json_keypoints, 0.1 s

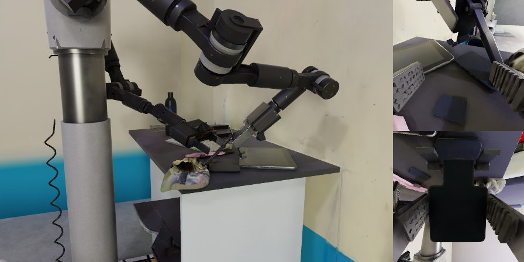R 416 -421 96, -68 29 -68, -40 -92 0, 64. L 387 -324 57, 44 -83 -34, -89 -46 -6, 80. Camera -29 -1262 301, 35 92 -18, 94 -35 0
{"right": {"points": [497.1, -456.0, 177.4, 432.5, -382.9, 96.0, 399.3, -459.5, 96.3]}, "left": {"points": [334.0, -224.6, 98.5, 342.9, -346.5, 54.3, 431.8, -301.0, 59.9]}}

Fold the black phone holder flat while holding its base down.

{"right": {"points": [496.5, -452.5, 177.4, 428.3, -387.5, 96.1, 402.4, -447.4, 96.2]}, "left": {"points": [334.1, -223.8, 96.6, 343.3, -345.6, 52.2, 432.0, -299.8, 57.7]}}
